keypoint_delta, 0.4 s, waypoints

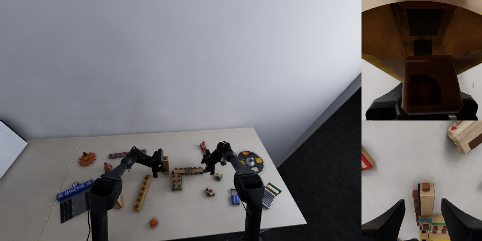R 173 913 466, -38 93 -3, 7 0 -100, 57. L -76 880 443, 70 71 6, 8 0 -100, 32. Camera 971, 2 72 69, 100 -2 0

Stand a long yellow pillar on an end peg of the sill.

R500500500500500505500500496 L506507500501499510504500484
